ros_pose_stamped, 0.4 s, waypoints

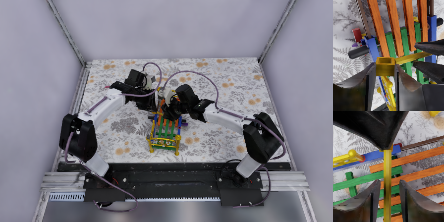R 288 32 129, 29 75 -59, 92 -39 -4, 25. L 310 90 139, 28 -51 -82, -32 -85 42, 23. Camera -180 10 949, 51 2 -86, 0 -100 -2
right_pose: {position: {x: 0.2876, y: 0.0317, z: 0.1287}, orientation: {x: -0.749, y: -0.484, z: -0.366, w: 0.265}}
right_gripper: {position: 0.0254}
left_pose: {position: {x: 0.3100, y: 0.0900, z: 0.1390}, orientation: {x: 0.945, y: -0.122, z: 0.180, w: 0.244}}
left_gripper: {position: 0.0228}

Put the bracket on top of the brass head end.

right_pose: {position: {x: 0.2880, y: 0.0314, z: 0.1287}, orientation: {x: -0.749, y: -0.485, z: -0.367, w: 0.264}}
right_gripper: {position: 0.0261}
left_pose: {position: {x: 0.3119, y: 0.0884, z: 0.1409}, orientation: {x: 0.941, y: -0.125, z: 0.188, w: 0.252}}
left_gripper: {position: 0.0000}
